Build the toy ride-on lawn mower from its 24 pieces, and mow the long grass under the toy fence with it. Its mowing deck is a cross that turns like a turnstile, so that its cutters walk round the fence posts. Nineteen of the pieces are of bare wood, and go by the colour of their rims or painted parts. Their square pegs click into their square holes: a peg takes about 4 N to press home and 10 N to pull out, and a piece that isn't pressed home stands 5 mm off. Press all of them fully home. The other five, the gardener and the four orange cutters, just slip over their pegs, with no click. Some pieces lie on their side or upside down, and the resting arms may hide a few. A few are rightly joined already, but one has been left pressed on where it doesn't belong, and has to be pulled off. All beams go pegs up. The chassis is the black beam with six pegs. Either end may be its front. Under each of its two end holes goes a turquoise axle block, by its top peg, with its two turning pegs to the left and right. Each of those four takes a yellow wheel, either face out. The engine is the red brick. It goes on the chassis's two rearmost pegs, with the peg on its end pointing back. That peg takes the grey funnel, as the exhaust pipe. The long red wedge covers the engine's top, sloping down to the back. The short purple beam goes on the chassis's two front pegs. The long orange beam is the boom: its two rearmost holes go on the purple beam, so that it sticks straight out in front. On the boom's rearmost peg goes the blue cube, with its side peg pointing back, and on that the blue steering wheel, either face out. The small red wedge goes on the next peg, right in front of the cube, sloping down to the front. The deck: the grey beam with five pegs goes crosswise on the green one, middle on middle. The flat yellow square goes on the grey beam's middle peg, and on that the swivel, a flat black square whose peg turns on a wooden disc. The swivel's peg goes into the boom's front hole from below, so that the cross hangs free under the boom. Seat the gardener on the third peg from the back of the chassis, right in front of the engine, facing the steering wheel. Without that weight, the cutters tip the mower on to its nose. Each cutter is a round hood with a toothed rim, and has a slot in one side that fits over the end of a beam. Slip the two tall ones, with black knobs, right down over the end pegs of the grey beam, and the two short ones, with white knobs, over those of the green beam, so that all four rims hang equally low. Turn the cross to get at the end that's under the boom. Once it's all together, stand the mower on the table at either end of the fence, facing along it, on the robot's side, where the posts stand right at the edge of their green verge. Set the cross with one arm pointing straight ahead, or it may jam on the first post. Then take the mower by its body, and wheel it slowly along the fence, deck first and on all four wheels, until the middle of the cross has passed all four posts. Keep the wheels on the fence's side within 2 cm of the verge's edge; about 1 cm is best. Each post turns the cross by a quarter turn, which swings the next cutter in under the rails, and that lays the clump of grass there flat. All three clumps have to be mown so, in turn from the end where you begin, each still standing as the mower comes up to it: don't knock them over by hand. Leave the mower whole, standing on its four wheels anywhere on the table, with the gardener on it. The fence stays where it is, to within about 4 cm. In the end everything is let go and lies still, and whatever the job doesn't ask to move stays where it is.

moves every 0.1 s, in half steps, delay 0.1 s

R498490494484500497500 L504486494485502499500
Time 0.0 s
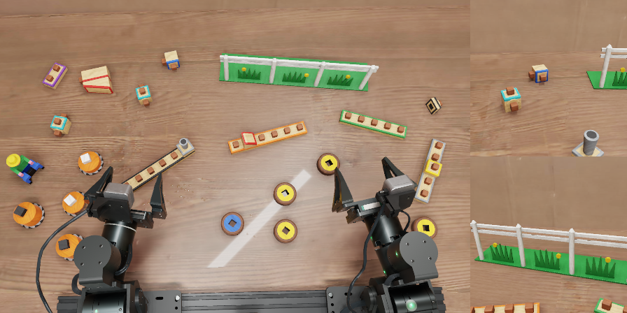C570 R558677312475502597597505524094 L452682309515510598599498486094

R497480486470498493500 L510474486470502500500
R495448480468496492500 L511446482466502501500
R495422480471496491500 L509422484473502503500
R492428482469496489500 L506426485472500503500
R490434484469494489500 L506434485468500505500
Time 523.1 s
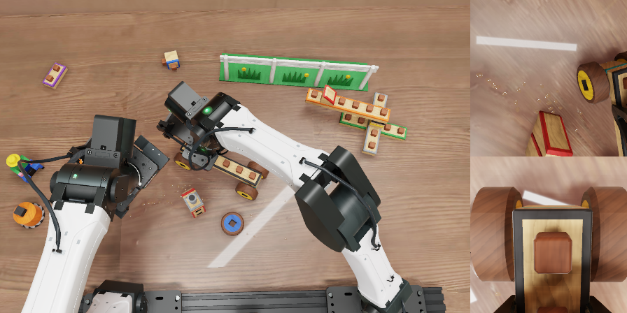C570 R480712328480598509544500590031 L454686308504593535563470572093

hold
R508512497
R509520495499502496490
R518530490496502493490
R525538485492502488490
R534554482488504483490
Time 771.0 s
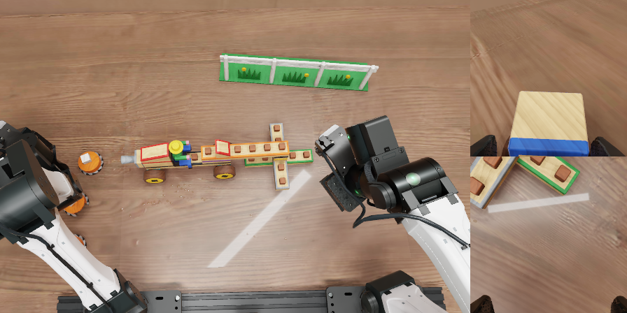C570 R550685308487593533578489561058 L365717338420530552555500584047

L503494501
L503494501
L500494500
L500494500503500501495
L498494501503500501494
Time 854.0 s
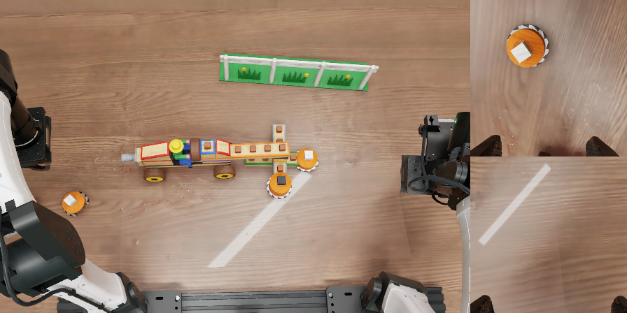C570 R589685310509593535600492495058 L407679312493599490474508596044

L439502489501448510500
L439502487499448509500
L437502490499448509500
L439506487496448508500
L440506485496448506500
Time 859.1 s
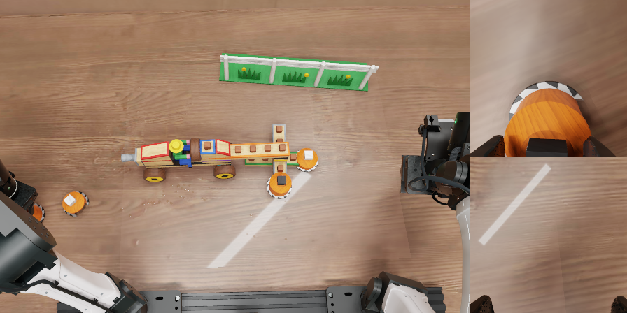C570 R589685310509593535600492495058 L384713294491596475408501538038

L503488509504504501500
L503488509504504501500
L503488509505504502500
L503488509505504502495
L503488508504502501495
L502492506
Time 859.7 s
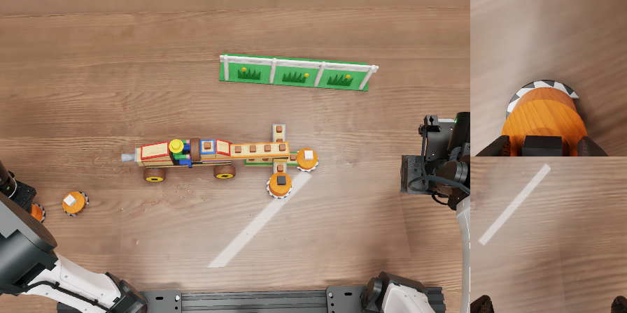C570 R589685310509593535600492495058 L384712294490597476408500539033

L502498506
L501498504
L501498504
L501498504500500500494
L499498503500500500494
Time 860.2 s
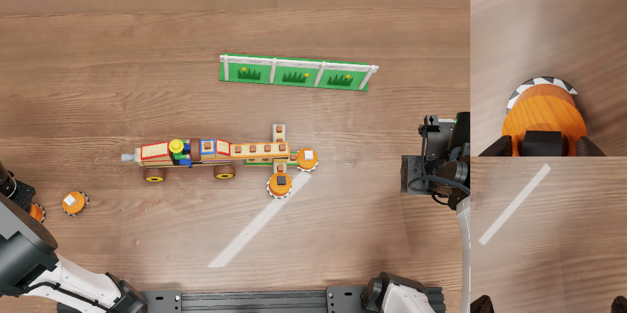C570 R589685310509593535600492495058 L384712294490597477408500539030

hold
hold
L499498503
L499498503
L497498503501500502473
L499498503501500502473
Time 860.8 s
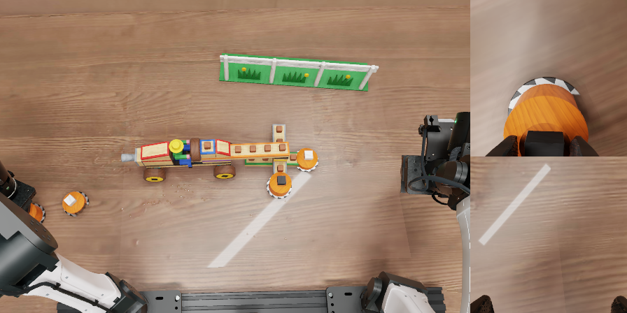C570 R589685310509593535600492495058 L384711294490597477408500539018

L501500502500500500483
L500502500500500500484
L500502500500500500484
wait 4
L495484504503500503490
L491464510506500504490
L490444508506502504490
L487430505506504504490
L496416499504518499490
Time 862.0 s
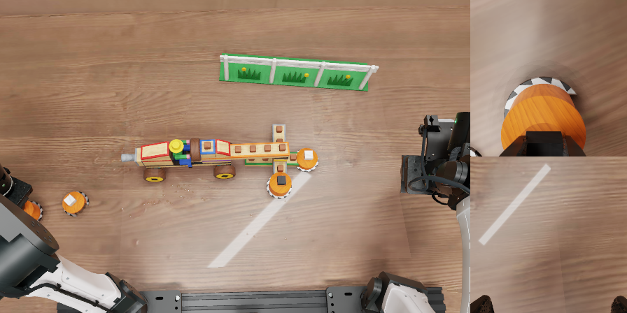C570 R589685310509593535600492495058 L384706295490597478408500540018

L501408496503530490490
L499388498505542490490
L495374504509550490490
L492376507516552499490
L492386507521552506490
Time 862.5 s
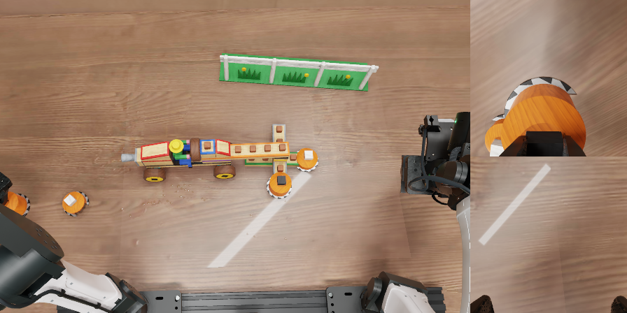C570 R589685310509593535600492495058 L386684295491598481421505561018

L505412513516552505490
L515432520511554501490
L527460529505556496490
L534476539503558497490
L542486543503558497490
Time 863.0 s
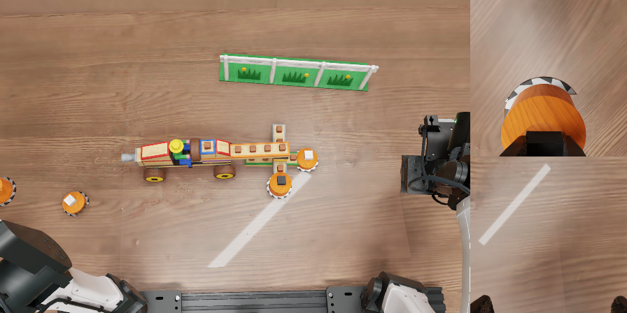C570 R589685310509593535600492495058 L388672300487599492446499584018

L544486542503556497490
L543486540503556497490
L544486542504556499490
L546486541506554498490
L546486541506554500490
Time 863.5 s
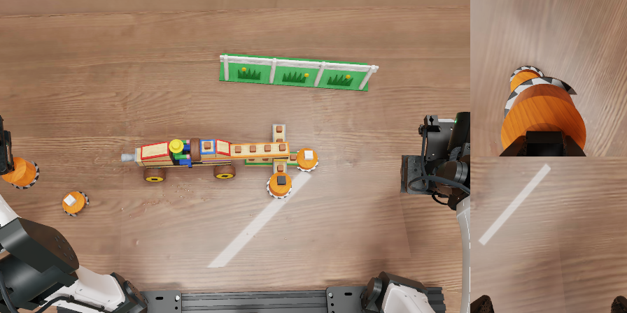C570 R589685310509593535600492495058 L398672309488599497479501598017

L547486539506554500490
L548488541506554500490
L548488541506554500490
L550490540506554500490
L550490542504554499490
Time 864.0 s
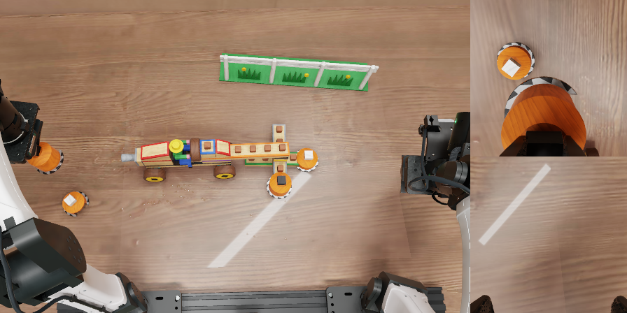C570 R589685310509593535600492495058 L409671317490599502514500599017

L552490541503554497490
L551490540501554496490
L551500540496554495490
L553506539494554496490
L556510540497554497490
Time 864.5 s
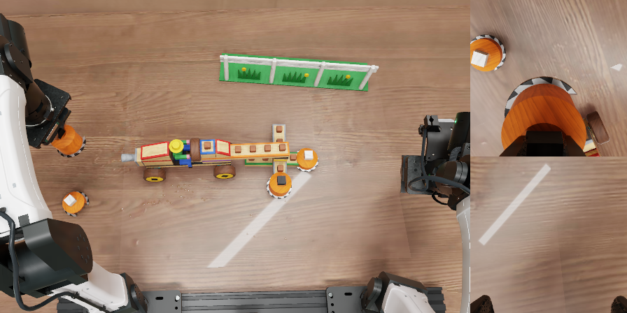C570 R589685310509593535600492495058 L420669325492599507547498588017

L559508537499554496490
L559506537499554496490
L561506536499554498490
L561506536499556498490
L563506536499556498490
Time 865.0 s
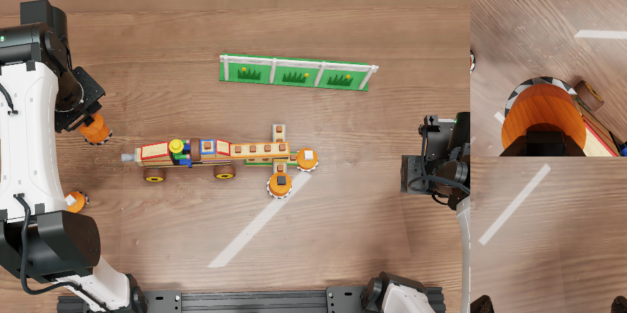C570 R589685310509593535600492495058 L433669331495599509575497566018

L563506536501554497490
L566508532501554497490
L567508530499554496490
L568508532501554497490
L570510531501554497490
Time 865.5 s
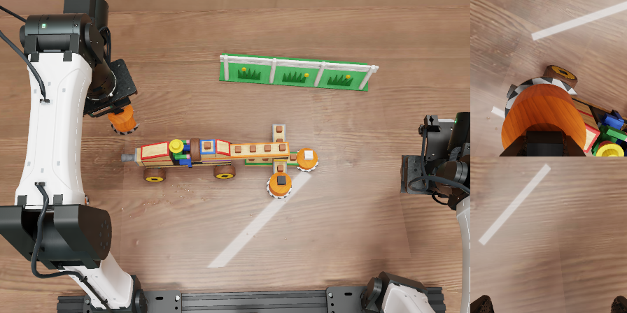C570 R589685310509593535600492495058 L447669337500599512593496536018

L572508526501554497490
L573506528501556497490
L572508526503554497490
L574510525506554498490
L575510521508554497490
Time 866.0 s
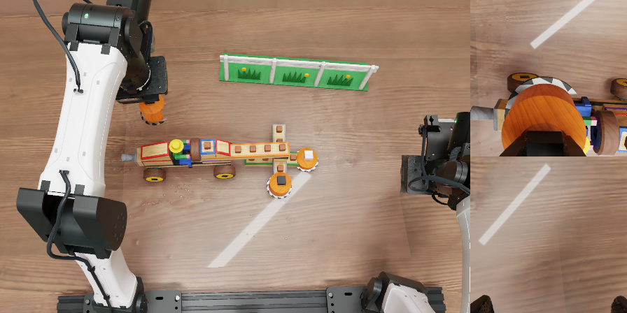C570 R589685310509593535600492495058 L462669341505599513600495502017

L576506525509554497490
L577506522508554497490
L580508524506554498490
L583510520506554498490
L584510518506556498490
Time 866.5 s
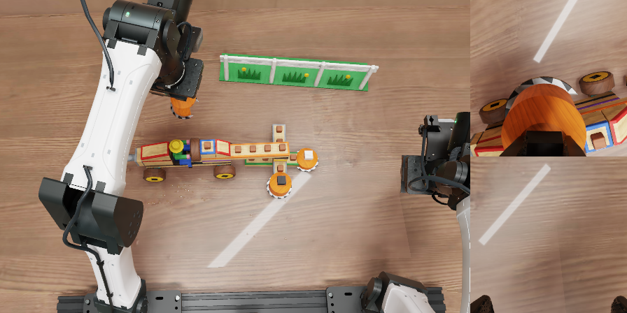C570 R589685310509593535600492495058 L478668344511598517594495468017

L583510514508554497490
L582508512509554497490
L584508510509554497490
L586508511511554496490
L587510508511554496490
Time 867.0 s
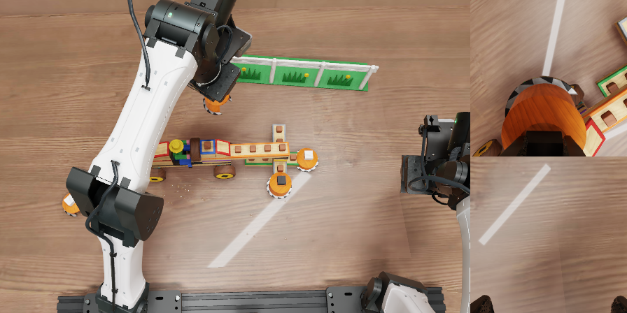C570 R589685310509593535600492495058 L494668346518597519578498437017

L587510506509554497490
L586510505511554496490
L587512500513554495490
L586514498513554495490
L585516496512554498490
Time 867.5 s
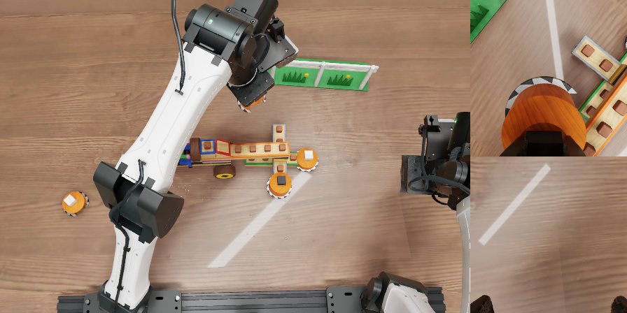C570 R589685310509593535600492495058 L511668345526594520552504415017

L577532497510554499490
L571548497509554501490
L547574497501552504490
L527600493493548511490
L513606494487540513490
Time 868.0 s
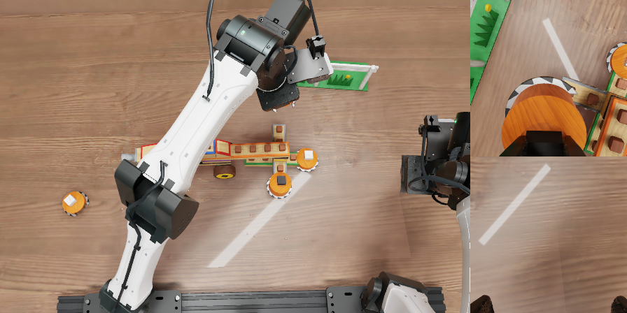C570 R589685310509593535600492495058 L523674345532593519523512403017

L507598496487534511490
L504584499488526508490
L502572499487522506490
L497564499487516506490
L497560499489512504490
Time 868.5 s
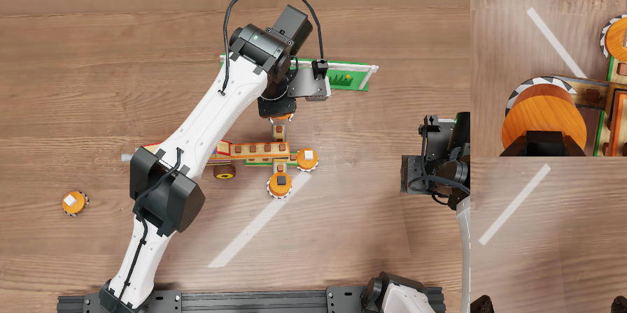C570 R589685310509593535600492495058 L524686345528596510507508401017

L497550499490506501490
L499548498492504501490
L499546496492502501490
L496544495492502501490
L497540497492502501490
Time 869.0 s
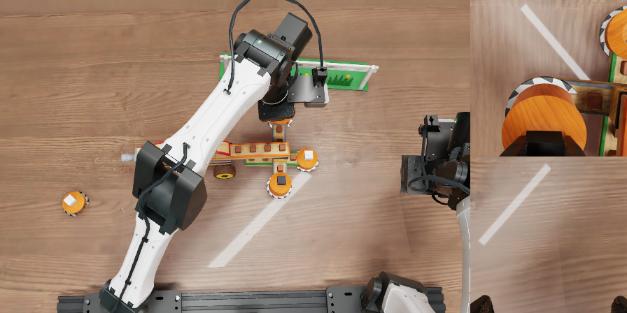C570 R589685310509593535600492495058 L525692345527596508504507400017

L497532497494502500490
L497524499493502498490
L494524496494502500490
L497520497493502498490
L496520495494500500490
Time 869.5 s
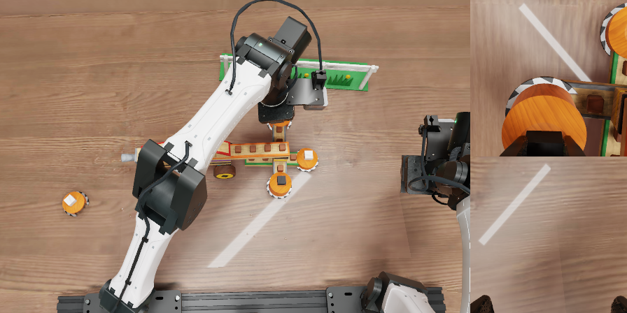C570 R589685310509593535600492495058 L525693345527596507503506400017

L497518497493500498490
L497518497493500498490
L499514496
L497512499
L496510501
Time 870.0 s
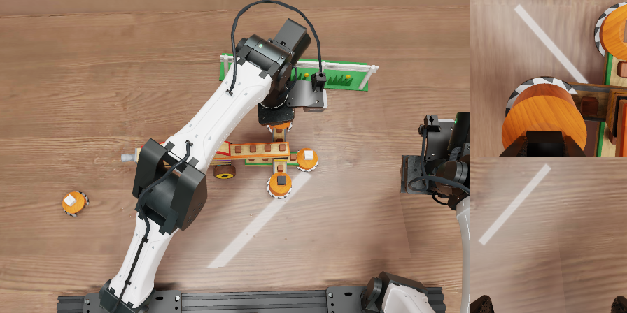C570 R589685310509593535600492495058 L525695344528596505503504400017

L497508503
L495508504
L497506503
L499506503
L500504500
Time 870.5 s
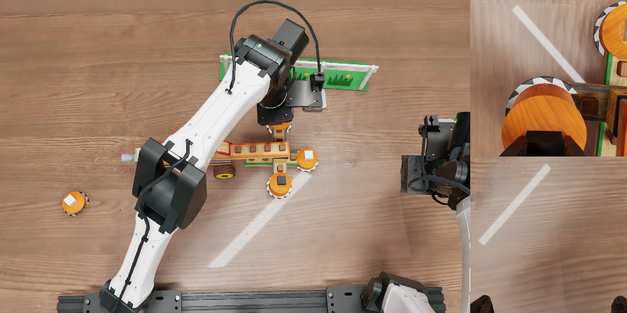C570 R589685310509593535600492495058 L525695344528596504503503400017

hold
hold
hold
L509498501500506500490
L515498501498510501490
L518496502500510500490
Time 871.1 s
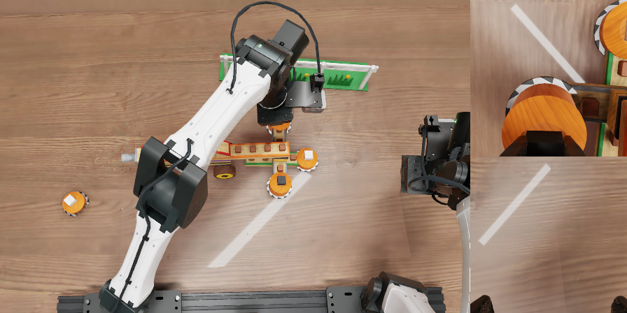C570 R589685310509593535600492495058 L525697344527596502502502400017

L516494503502506499490
L513492500
L511492501
L508498499500502500490
L508504497
L509504497498504501490
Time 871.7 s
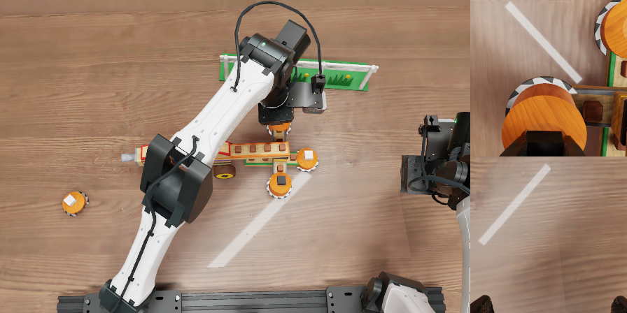C570 R589685310509593535600492495058 L525699345526597500500500400017

L509498497
L510492499
L511486501
L511482501
L513482500
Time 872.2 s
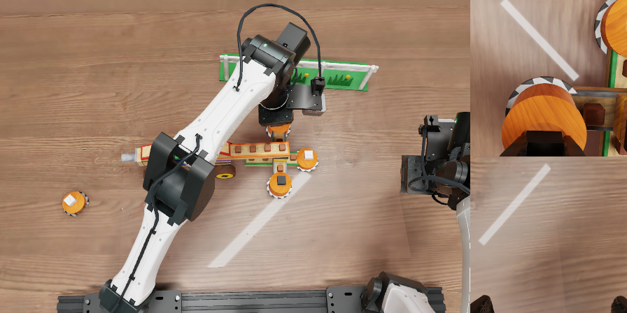C570 R589685310509593535600492495058 L525701345525597499499499400017

L508488499
L504492501
L502496499
hold
hold
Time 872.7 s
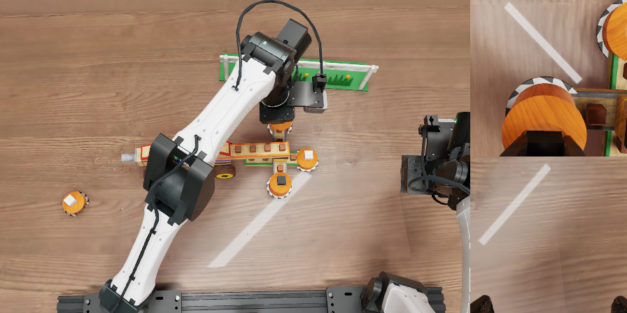C570 R589685310509593535600492495058 L526699345526596500499501400017

hold
L501504496
L500506494498500501490
L499506490
L499506490
L499506490
L499506490
L499506490
L499506490
L497506492
L498502494
hold
L500494500
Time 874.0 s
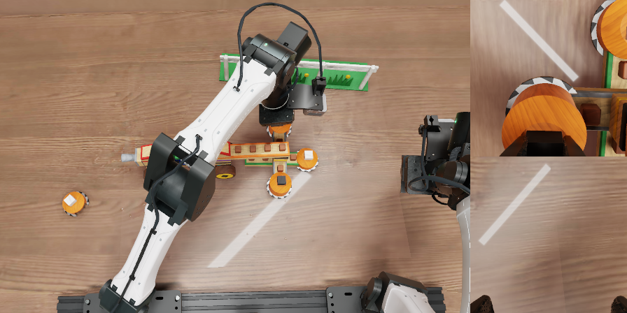C570 R589685310509593535600492495058 L525701344525597498499498400017

L503492501
L503490501
L503492501
L501492502
L501492502
L501492502
L498492501
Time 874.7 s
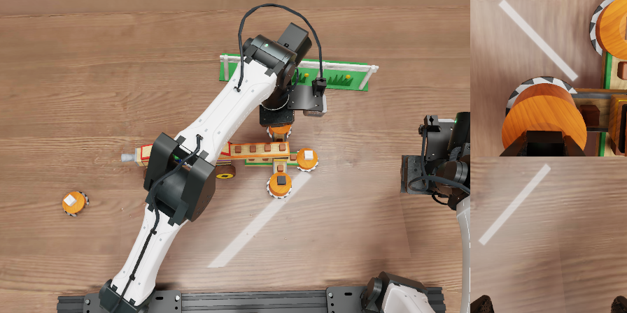C570 R589685310509593535600492495058 L526701344525597498499498400017

L501492502
L500492500
L501492502
L500492500
L500494500
L500496500
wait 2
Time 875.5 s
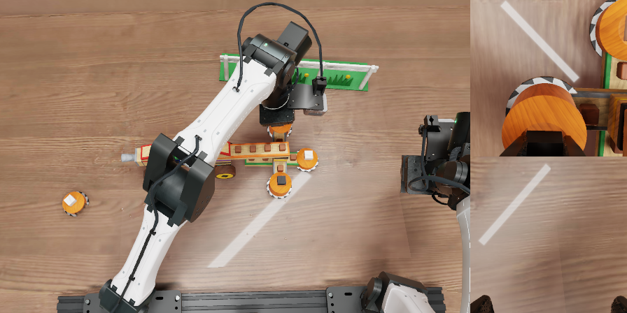C570 R589685310509593535600492495058 L526700344526597499499499400017

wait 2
L499504503
L499504504
L499504504
L501504504
L501504504
L499504504
L501504504
L502502506
L501504504
L499510504
L498514501
L497514499
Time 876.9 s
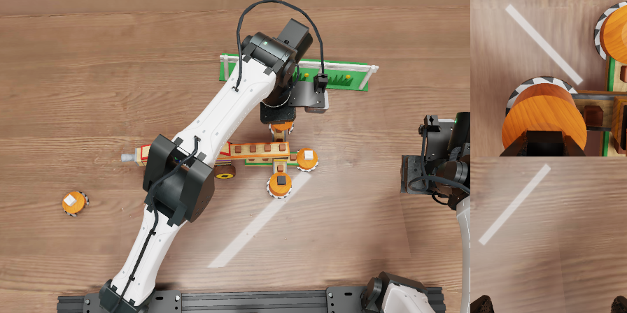C570 R589685310509593535600492495058 L526698345527596501499501400017

L498514501
L498512501
L498510501
hold
hold
hold
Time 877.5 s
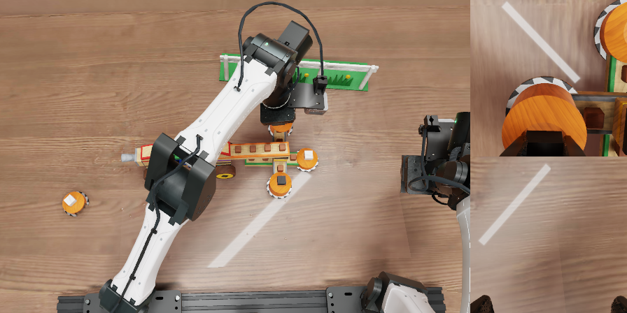C570 R589685310509593535600492495058 L526700345526597499499499400017

L496498501500498500490
L492498501
L494498500
L495498498
L494498496
L495498498
L495498498
L495498498
L495498498
L495498498
L495500498
L497498497
L497496499
L498492501
L498492501
L499492503
L498490501
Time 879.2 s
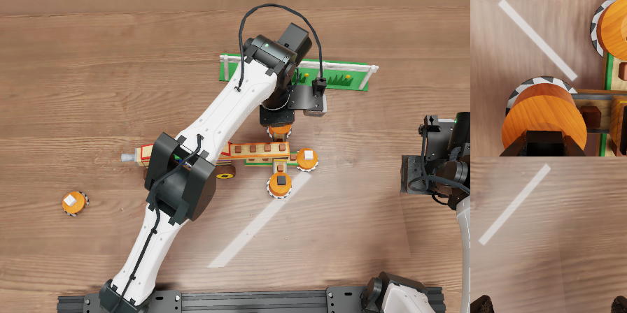C570 R589685310509593535600492495058 L526702344525597498499498400017

L501488502
L501488502
L501490502
L501494502
hold
